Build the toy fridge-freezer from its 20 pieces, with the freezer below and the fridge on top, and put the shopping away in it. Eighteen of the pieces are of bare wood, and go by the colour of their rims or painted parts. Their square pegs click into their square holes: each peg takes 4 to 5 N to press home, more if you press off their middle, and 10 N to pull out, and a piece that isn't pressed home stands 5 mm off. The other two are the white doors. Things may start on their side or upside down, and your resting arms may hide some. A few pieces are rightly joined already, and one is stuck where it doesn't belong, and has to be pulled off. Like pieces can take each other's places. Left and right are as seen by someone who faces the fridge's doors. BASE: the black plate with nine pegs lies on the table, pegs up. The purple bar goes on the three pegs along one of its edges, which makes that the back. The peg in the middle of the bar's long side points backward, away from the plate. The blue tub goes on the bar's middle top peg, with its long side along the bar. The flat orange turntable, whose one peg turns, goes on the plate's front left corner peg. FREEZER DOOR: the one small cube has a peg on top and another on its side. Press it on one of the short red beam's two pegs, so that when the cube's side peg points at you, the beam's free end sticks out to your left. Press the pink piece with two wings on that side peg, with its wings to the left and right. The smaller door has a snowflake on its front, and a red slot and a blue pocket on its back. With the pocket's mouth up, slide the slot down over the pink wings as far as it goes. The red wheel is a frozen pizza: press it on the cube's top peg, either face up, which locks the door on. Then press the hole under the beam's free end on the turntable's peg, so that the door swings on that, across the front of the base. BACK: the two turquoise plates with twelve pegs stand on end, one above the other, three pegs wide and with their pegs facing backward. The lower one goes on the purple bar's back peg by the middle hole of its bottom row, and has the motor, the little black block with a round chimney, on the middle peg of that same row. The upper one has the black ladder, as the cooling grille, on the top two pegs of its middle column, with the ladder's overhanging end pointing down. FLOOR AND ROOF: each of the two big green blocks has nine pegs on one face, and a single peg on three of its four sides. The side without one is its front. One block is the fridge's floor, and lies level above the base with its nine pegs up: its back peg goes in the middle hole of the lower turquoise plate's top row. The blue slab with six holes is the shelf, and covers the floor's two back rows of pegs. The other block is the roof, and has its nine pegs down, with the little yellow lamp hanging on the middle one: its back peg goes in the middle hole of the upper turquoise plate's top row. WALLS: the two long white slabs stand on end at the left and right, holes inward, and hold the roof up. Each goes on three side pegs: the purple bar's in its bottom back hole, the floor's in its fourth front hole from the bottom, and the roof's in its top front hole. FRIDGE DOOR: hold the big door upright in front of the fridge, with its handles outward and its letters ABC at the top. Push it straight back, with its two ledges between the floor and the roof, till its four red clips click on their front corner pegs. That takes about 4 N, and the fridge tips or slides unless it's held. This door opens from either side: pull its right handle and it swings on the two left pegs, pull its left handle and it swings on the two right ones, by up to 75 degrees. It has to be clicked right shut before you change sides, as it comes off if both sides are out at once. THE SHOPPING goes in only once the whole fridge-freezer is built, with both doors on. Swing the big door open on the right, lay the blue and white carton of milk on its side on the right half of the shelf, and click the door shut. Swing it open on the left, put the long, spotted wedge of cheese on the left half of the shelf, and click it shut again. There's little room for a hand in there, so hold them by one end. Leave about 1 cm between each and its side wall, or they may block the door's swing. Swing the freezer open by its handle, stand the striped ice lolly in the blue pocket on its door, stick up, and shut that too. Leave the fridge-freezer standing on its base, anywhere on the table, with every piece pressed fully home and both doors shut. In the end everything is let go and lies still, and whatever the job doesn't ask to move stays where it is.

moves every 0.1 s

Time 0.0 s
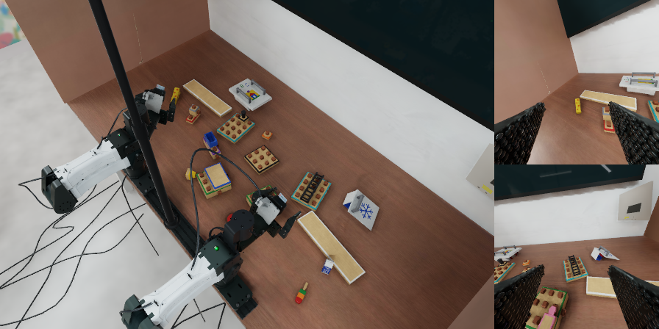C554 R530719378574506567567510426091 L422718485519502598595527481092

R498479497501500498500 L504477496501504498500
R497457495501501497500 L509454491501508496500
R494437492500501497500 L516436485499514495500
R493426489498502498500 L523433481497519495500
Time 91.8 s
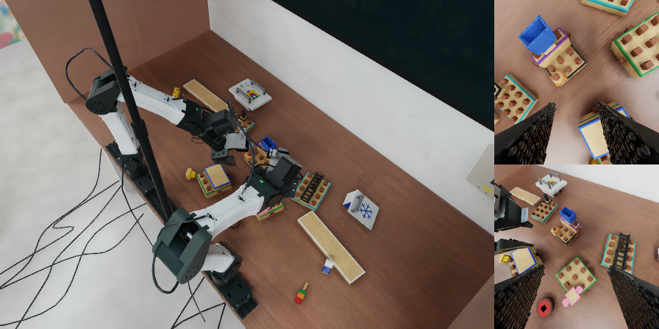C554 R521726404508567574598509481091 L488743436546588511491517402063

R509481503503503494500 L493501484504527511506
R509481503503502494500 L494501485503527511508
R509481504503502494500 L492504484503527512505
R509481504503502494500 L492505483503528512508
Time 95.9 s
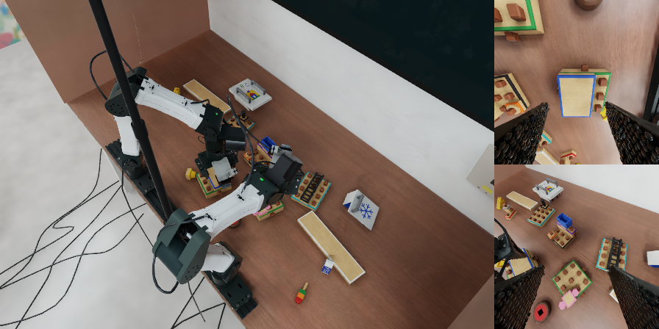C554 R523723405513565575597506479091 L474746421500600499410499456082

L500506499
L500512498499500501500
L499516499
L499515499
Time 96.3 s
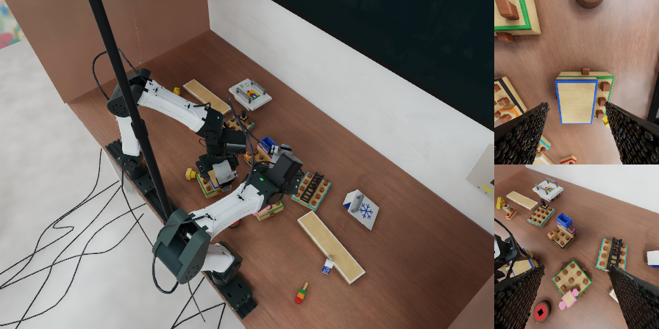C554 R523723405513565575597506479091 L474750421499600498410499456082

L499509500
L499507500
L500507501
L499507501
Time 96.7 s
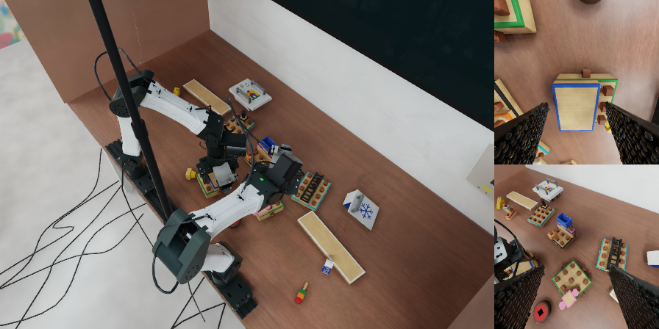C554 R523723405513565575597506479091 L474753421499600498410498456082

L499507501
L500507501
L500506501
L499504501
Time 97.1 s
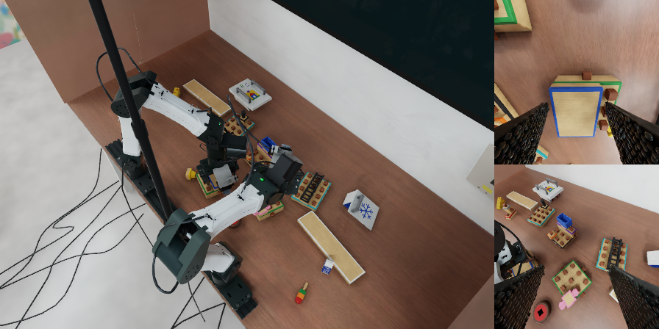C554 R523723405513565575598506479091 L474756421499600498410498456082

L499502501
hold
hold
hold
L500500501501500500460
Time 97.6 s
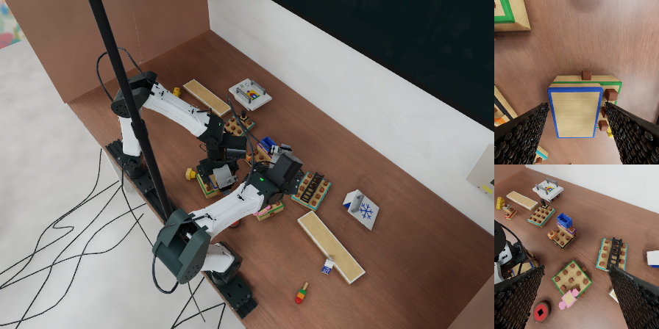C554 R523723405513565575598506479091 L474756421499600498410498456072

L500500501501500500460
L500500501500500500460
L500500501500500500460
L500500501501500500460
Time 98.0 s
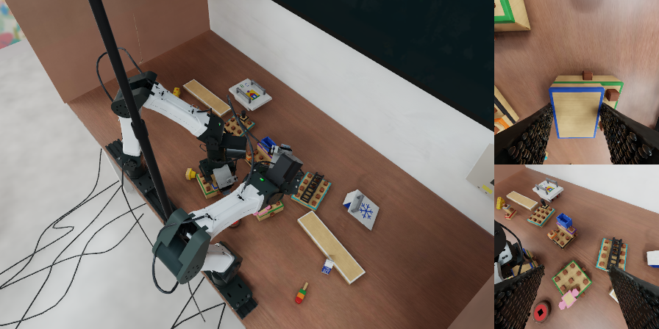C554 R523723405513565575598506479091 L474756421499600498410498456063

hold
L504486502500499498490
L507473502500499496490
L508465510501498496490
L511457518501496493490
L510461530501494492490
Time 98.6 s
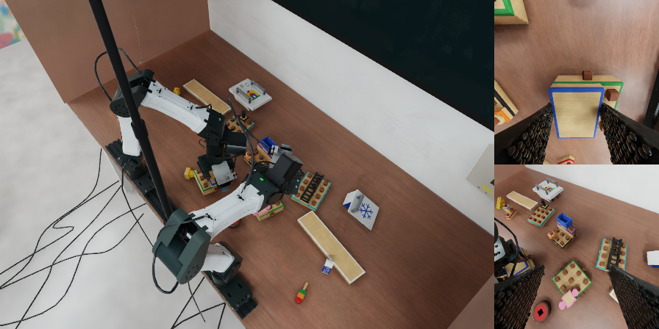C554 R523723405513565575598506479091 L472751423495600499411495455063

L505469540501492492490
L500476545501491494490
L500481533502494495490
L496483532502495496490
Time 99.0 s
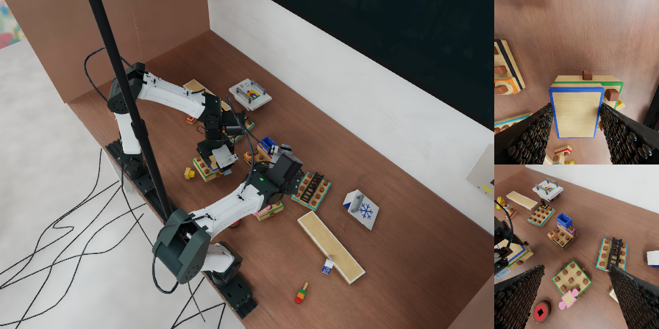C554 R523723405513565575598506479091 L472748435498600498415497447063

L492483536502494496490
L488483544502492496490
L483485545502491496490
L480487543502492497490
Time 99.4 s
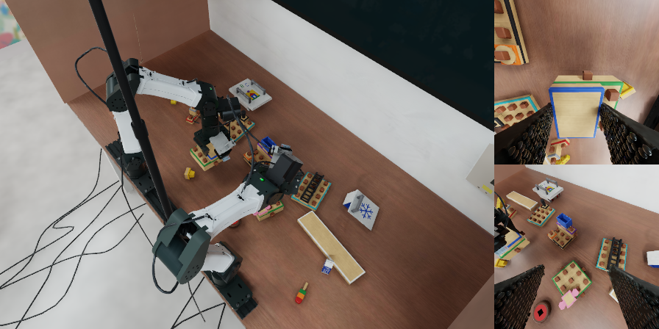C554 R523723405513565575598506479091 L469746446499600498420498440063

L479488542503492497490
L477490540503492497490
L474491538503492497490
L473492538503492498490
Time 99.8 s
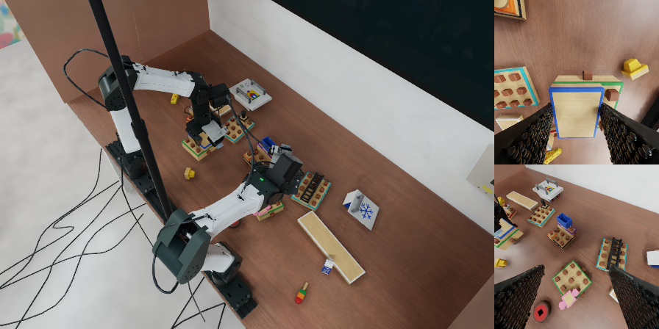C554 R523723405513565575598506479091 L459746459499600497429497430063

L472494536503492498490
L470496535503492497490
L469497534504492497490
L469499531504492497490
